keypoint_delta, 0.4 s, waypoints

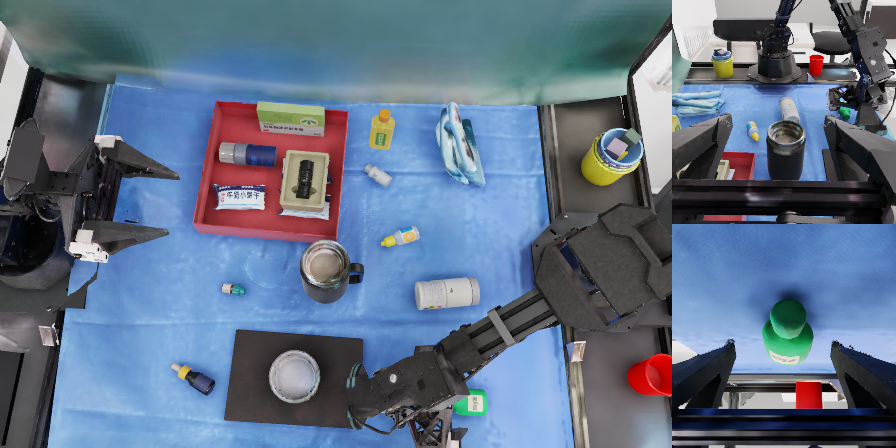R 197 909 48, 59 80 -2, 3 0 100, 69. L -207 641 270, 100 6 -6, -6 1 -100, 69. Camera 942, 1 94 35, 100 -1 0

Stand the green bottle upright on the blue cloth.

R508518502506496501506494501 L500500500
